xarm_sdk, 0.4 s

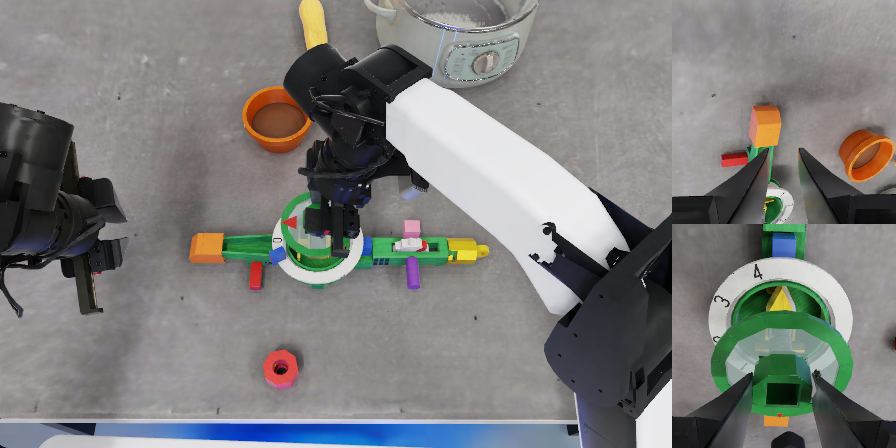R 319 21 120, -1 25 -97, -100 -3 0, 34. L 271 232 163, 41 -13 -90, 90 21 38, 18. Camera 4 -1 706, 46 0 -89, 3 -100 2
right.set_servo_cartesian([318.9, 21.2, 119.7, 179.7, 14.3, -88.1])
right.set_gripper_position(325)
left.set_servo_cartesian([271.3, 232.1, 162.7, 157.4, 11.9, 98.2])
left.set_gripper_position(173)

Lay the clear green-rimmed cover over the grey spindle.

right.set_servo_cartesian([319.8, 20.9, 93.4, 180.0, 14.5, -88.1])
right.set_gripper_position(0)
left.set_servo_cartesian([271.3, 232.2, 162.7, 157.4, 11.8, 98.3])
left.set_gripper_position(176)
